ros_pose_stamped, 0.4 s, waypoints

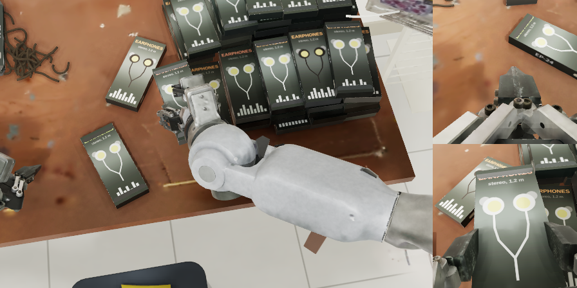R 730 11 100, 73 16 -66, 21 -98 0, 64. L 623 287 99, 63 -44 -64, -57 -82 0, 0. Camera 181 16 1062, 42 -5 -91, -13 -99 0
right_pose: {position: {x: 0.7304, y: 0.0109, z: 0.1003}, orientation: {x: -0.907, y: -0.098, z: -0.407, w: 0.045}}
right_gripper: {position: 0.0637}
left_pose: {position: {x: 0.6232, y: 0.2873, z: 0.0986}, orientation: {x: 0.864, y: -0.274, z: 0.402, w: 0.125}}
left_gripper: {position: 0.0000}

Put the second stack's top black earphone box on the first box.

right_pose: {position: {x: 0.6648, y: 0.1340, z: 0.0778}, orientation: {x: -0.897, y: -0.178, z: -0.396, w: 0.080}}
right_gripper: {position: 0.0569}
left_pose: {position: {x: 0.6233, y: 0.2872, z: 0.0987}, orientation: {x: 0.864, y: -0.274, z: 0.403, w: 0.125}}
